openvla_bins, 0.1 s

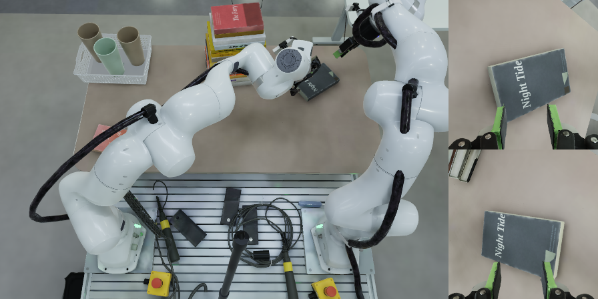R 449 -373 1289, -54 41 73, 67 -32 67, 46. L 301 -284 1250, 35 -10 93, 78 -51 -35, 45. Camera 1171, 0 -40 -92

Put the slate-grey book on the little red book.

129 129 129 128 128 128 135 129 128 129 128 128 128 134
